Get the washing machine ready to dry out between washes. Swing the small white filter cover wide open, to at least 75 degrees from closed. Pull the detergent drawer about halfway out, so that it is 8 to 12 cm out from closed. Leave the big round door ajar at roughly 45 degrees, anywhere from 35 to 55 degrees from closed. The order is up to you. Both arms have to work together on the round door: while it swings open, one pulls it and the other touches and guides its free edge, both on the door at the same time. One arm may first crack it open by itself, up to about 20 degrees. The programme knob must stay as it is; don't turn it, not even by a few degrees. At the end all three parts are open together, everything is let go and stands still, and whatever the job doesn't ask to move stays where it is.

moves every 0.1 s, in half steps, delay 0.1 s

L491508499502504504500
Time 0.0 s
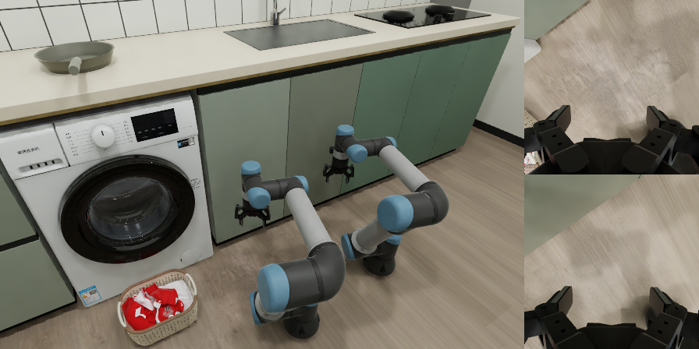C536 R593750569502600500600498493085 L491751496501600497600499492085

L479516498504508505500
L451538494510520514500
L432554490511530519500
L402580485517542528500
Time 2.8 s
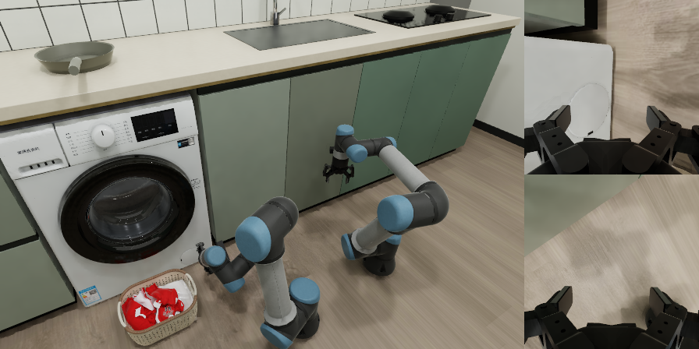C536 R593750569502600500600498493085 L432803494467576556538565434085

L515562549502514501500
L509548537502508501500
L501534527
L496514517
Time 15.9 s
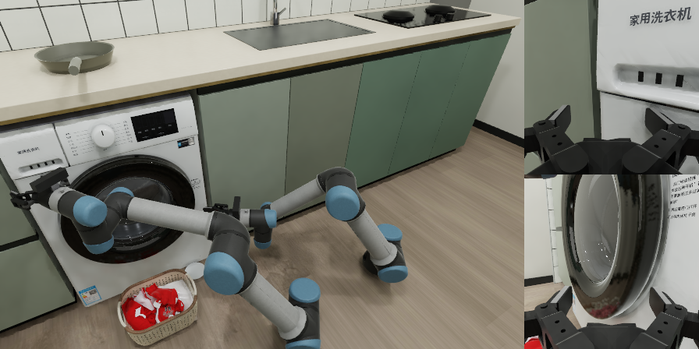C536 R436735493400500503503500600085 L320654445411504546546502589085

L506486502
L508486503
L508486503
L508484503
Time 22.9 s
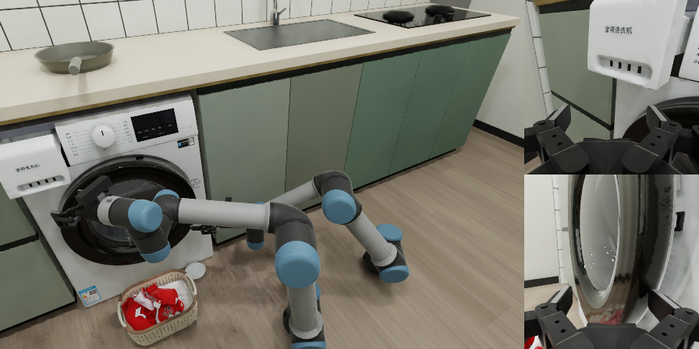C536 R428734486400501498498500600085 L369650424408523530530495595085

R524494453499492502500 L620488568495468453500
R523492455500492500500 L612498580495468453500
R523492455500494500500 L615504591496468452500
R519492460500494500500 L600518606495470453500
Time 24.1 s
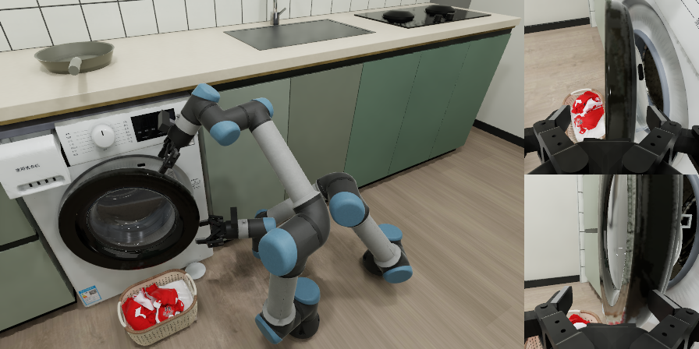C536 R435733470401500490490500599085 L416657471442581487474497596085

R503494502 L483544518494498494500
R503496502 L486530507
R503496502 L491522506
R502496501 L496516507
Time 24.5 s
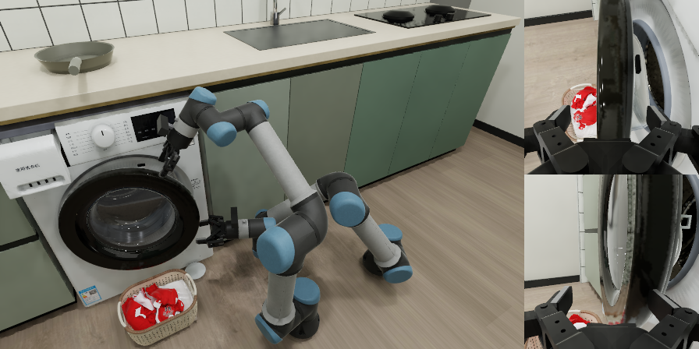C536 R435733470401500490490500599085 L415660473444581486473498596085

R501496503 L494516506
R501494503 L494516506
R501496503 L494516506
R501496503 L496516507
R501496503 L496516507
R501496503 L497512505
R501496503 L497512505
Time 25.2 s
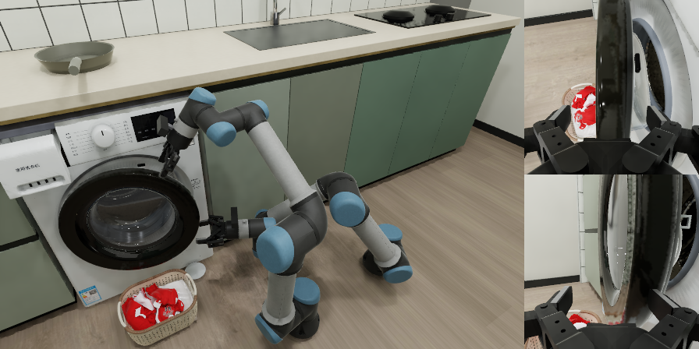C536 R435733470401500490490500599085 L414661473444581485473499596085

R501496503 L497512505
R502496501 L498508503
R502496501 L498506503
L498506503
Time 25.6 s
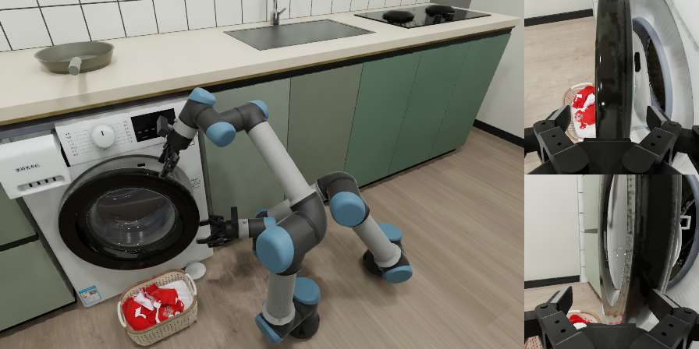C536 R435733470401500490490500599085 L414662473444582485473500596085

L498506503
L498506503
L499504502
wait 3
L489512505
L482522509500498500500
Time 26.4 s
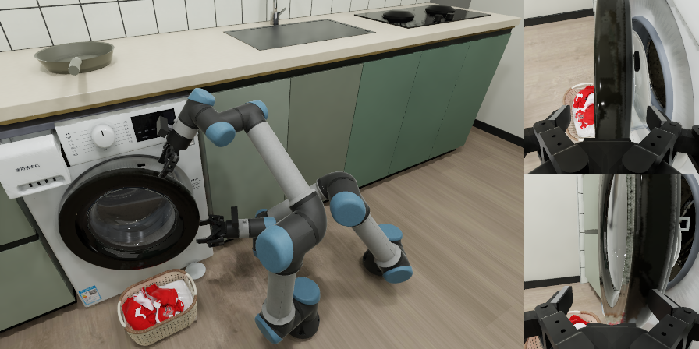C536 R435733470401500490490500599085 L414662474445582484473500596085

L475532505500498500489
L476534496500498500489
L481526492500498500473
L489516495502498501483
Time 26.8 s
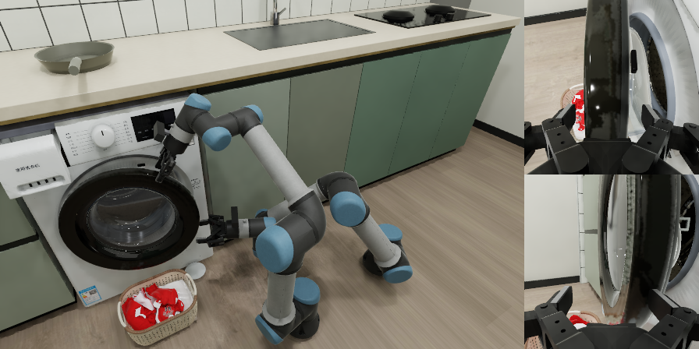C536 R435733470401500490490500599085 L409668474445582483472501596073

L497504498503500499475
L498502496501500498489
L499498494500500500482
L498500496500498500490
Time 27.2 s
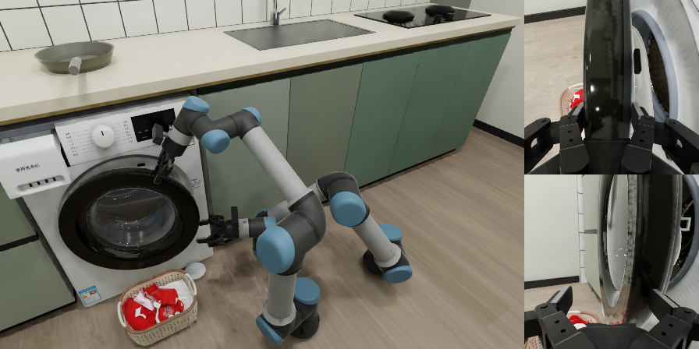C536 R435733470401500490490500599085 L409669474445582484472501596049

R503500492500498500500 L498500492502500501490
R503500485 L502500487500502500490
R508500467500494500500 L504500472499508502490
R510500453500494500500 L506500463500510500490
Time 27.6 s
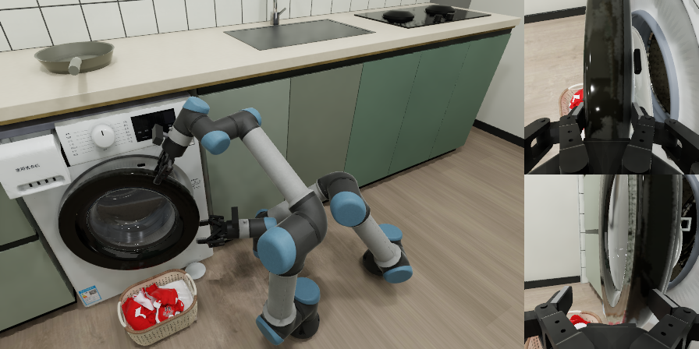C536 R436733468401500489489500599085 L409669473445582485474500597049

R513500434500492500500 L508500448500516500490
R514500425500492500500 L508500441500518500490
R514500411500490500500 L508500431499520502490
R512500407500490500500 L507500428500522500490
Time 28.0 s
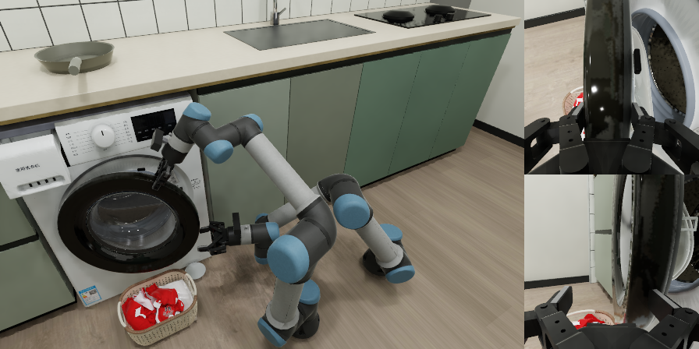C536 R438732456401500484484500599085 L411669463443582491485500599049

R509500397500490500500 L505500421500524500490
R505502395501490498500 L502500417500524500490
R501504395501490498500 L498500417500524500490
R496506394501488498500 L495500417500524500490
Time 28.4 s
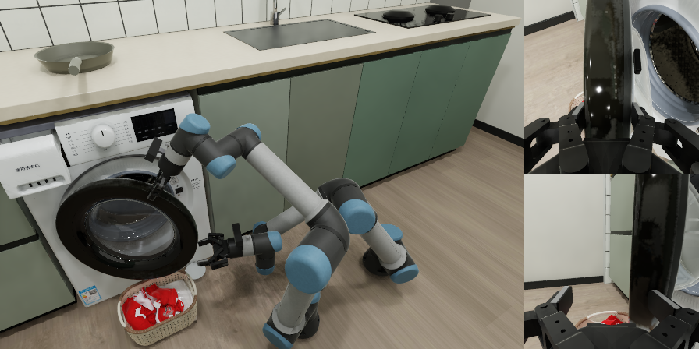C536 R440732438402500478478500598085 L412669450443582500500500600048

R491506398500490500500 L492500418500526500490
R489506401500490500500 L490500421499524502490
R486506409500492500500 L488500427499522502490
R485508415501490498500 L487500436500520500490
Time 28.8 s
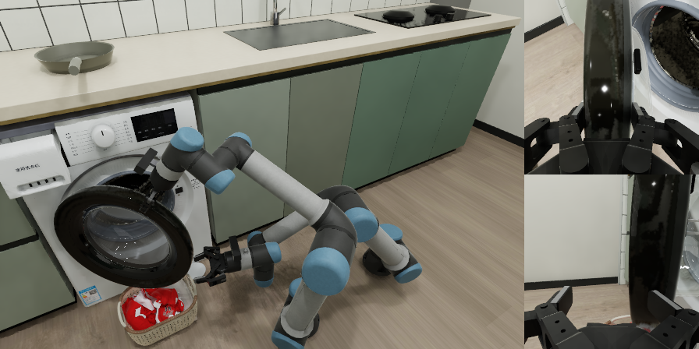C536 R439731420404499472472500596085 L410669436443582509516500599048

R485508430499492497500 L487500443500516500490
R485508440501494498500 L489500452500514500490
R487508458500496500500 L492500466500510500490
R490510469 L492500476500506500490
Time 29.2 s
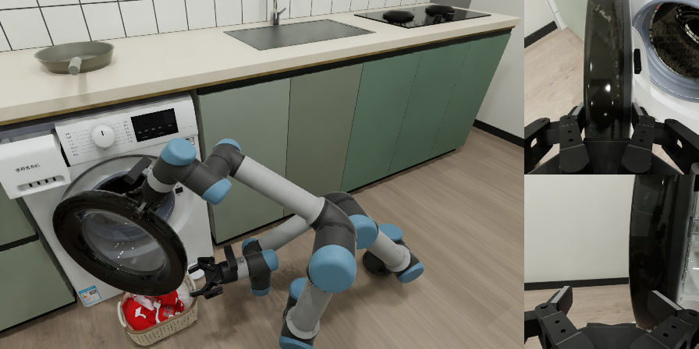C536 R437731409405500468468500595085 L408669428444582515526500597048

R493510486 L496500488
R497510491 L498500492
R498510496
R498508496
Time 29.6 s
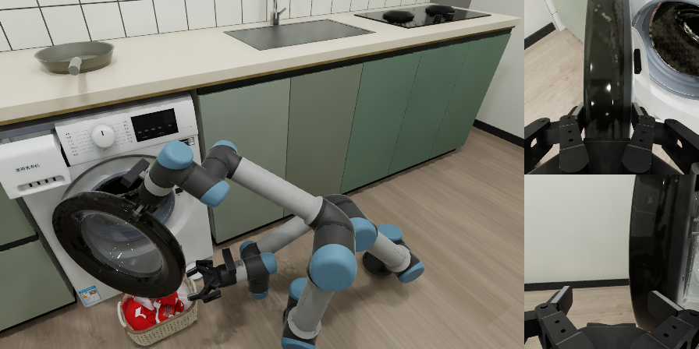C536 R436731408405499467467500595085 L408669426445582515527500596049

R497508498
R497510498
R498508496
R498508496
R497508498
R497508498
R497508498
R508508498 L501500498500500500536
R519508501 L501500498500500500536
R532502507 L501498498500500500536
R535494512 L503498499500500500526
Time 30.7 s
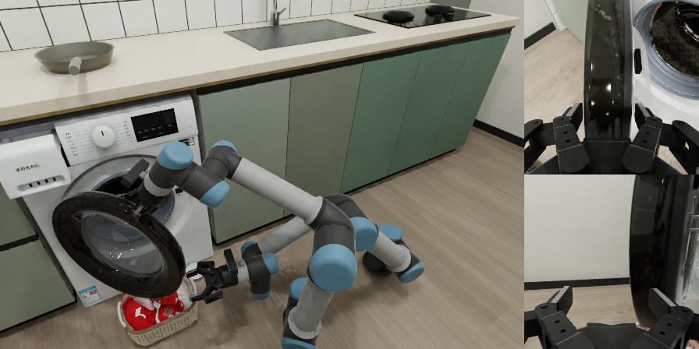C536 R439732408405500467467500595085 L408669426445582515527500596071

R538488518 L509486497500500500514
R535484523 L515476496
R527482525 L532452492
R520482521 L540440491
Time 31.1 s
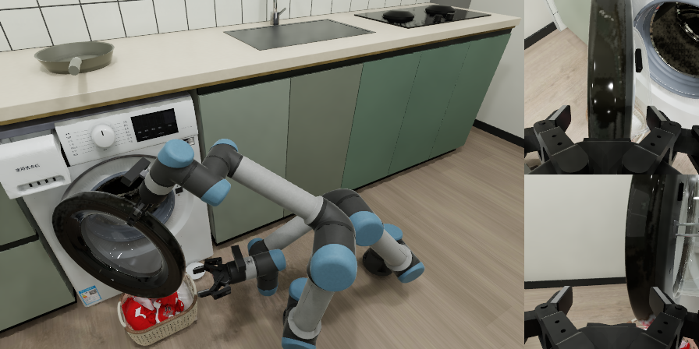C536 R445730412405500467467500595085 L410666425445582515527500596085

R513486513 L543434490
R509490508 L537442491
R503494502 L524464497
L513484499
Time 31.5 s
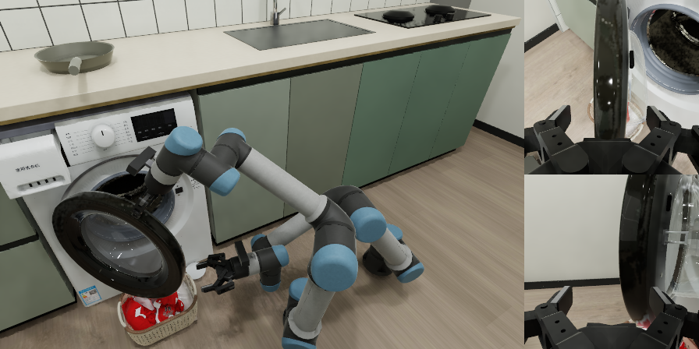C536 R446728414405500467467500595085 L417656424445582515526500596085

L503496502
L502496501
L502496501
L502496501
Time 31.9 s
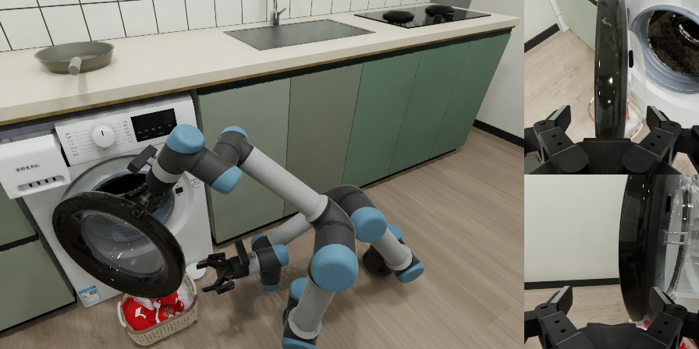C536 R446728414405500467467500595085 L417656423445582515526500596085

L503496502
L503496502
L503496502
L502496501
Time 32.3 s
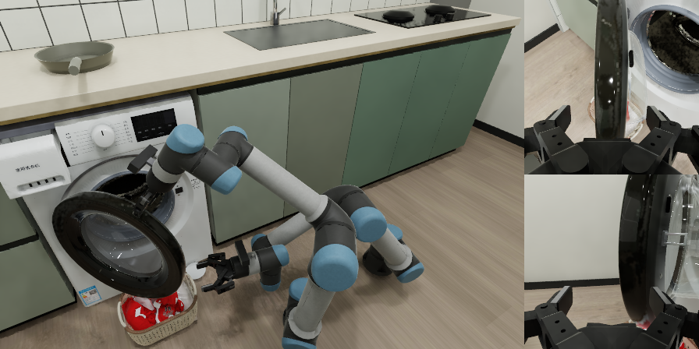C536 R447728414405500467467500595085 L417656423445582515526500596085

L501496503
hold
L502498501
L502498501
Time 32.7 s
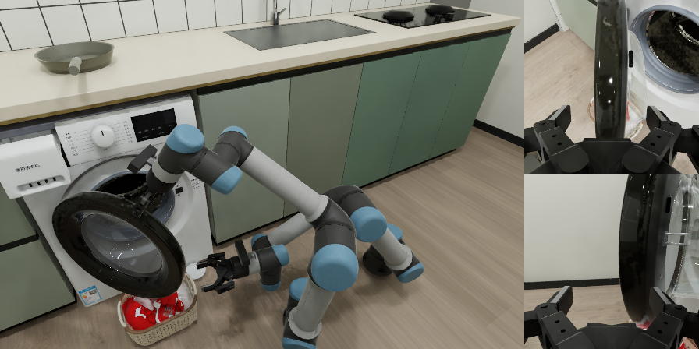C536 R447728414405500467467500595085 L417656423445582515527500596085

hold
L501496503
L501496503
L501496503
done
